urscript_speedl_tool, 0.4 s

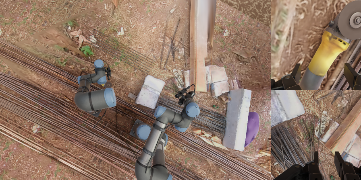R 498 1159 170, 23 88 42, 68 -45 57, 29. L -170 1587 394, -4 99 -13, 1 -13 -99, 72. Camera 1686, 11 98 17, 99 -11 0

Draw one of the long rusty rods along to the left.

speedl(in_tool([-0.027, 0.011, -0.007, 0.00, -0.01, -0.63]), a=5) # right
rq_move(213) # right
speedl(in_tool([0.019, -0.002, -0.035, 0.05, 0.03, -0.63]), a=5) # left
rq_move(46) # left
